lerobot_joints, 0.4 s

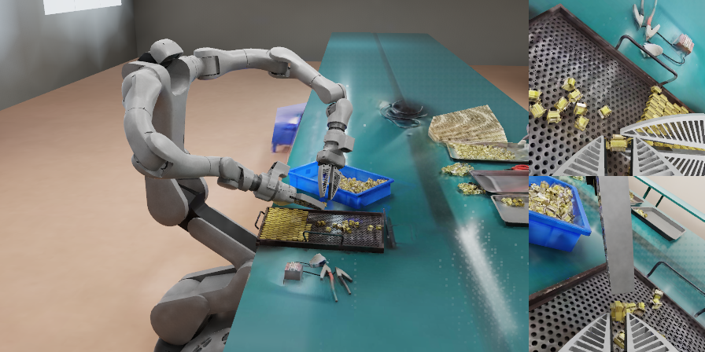R joints -28 -59 -99 -129 45 -21 -38, 547 13 75, 77 48 -42, 64 -62 45, 11. L joints -11 46 115 -78 -94 40 -37, 561 49 106, 5 -68 -73, -70 -54 46, 23. Camera 949 -1673 815, -32 88 -34, 94 34 0
{"right_j1.pos": -27.8, "right_j2.pos": -59.0, "right_j3.pos": -99.3, "right_j4.pos": -129.1, "right_j5.pos": 45.4, "right_j6.pos": -21.1, "right_j7.pos": -37.9, "right_grip.pos": 9, "left_j1.pos": -10.9, "left_j2.pos": 45.6, "left_j3.pos": 115.1, "left_j4.pos": -78.3, "left_j5.pos": -93.9, "left_j6.pos": 39.6, "left_j7.pos": -37.2, "left_grip.pos": 19}

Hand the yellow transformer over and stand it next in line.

{"right_j1.pos": -27.8, "right_j2.pos": -58.9, "right_j3.pos": -99.2, "right_j4.pos": -129.0, "right_j5.pos": 45.3, "right_j6.pos": -21.0, "right_j7.pos": -37.9, "right_grip.pos": 4, "left_j1.pos": -10.0, "left_j2.pos": 45.9, "left_j3.pos": 115.0, "left_j4.pos": -79.7, "left_j5.pos": -94.2, "left_j6.pos": 38.0, "left_j7.pos": -35.1, "left_grip.pos": 20}
